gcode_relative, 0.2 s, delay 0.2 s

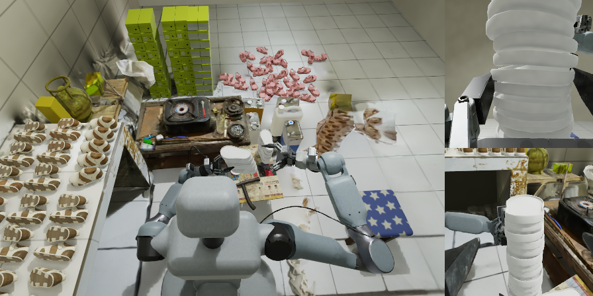R 374 -203 680, 31 91 -27, 95 -29 12, 99. L 416 -87 564, 3 -85 53, -100 -2 2, 71. Camera -166 -37 1580, 55 0 -84, -2 -100 -1

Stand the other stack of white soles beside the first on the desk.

T1 G91 G1 X0.0 Y0.0 Z0.0 A0.0 B0.0 C0.0 S99.2
T2 G91 G1 X0.4 Y-3.3 Z5.5 A0.3 B-0.9 C-0.7 S30.5
